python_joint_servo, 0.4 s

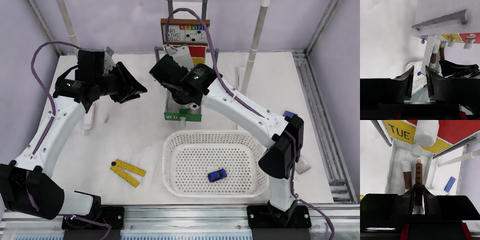R joints 53 110 116 -67 41 28, 336 -28 258, 74 -10 -67, 12 -95 28, 20. L joints -13 78 75 -38 20 -43, 340 143 262, 61 -50 -62, 9 -73 68, 30. Camera -175 0 944, 51 2 -86, 0 -100 -2
right.servo_j([0.924, 1.912, 2.016, -1.162, 0.710, 0.482])
right.gripper.move(0.020)
left.servo_j([-0.230, 1.363, 1.310, -0.660, 0.356, -0.744])
left.gripper.move(0.030)

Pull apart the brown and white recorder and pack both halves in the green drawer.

right.servo_j([0.924, 1.822, 1.801, -0.915, 0.749, 0.413])
right.gripper.move(0.000)
left.servo_j([-0.230, 1.363, 1.309, -0.660, 0.356, -0.746])
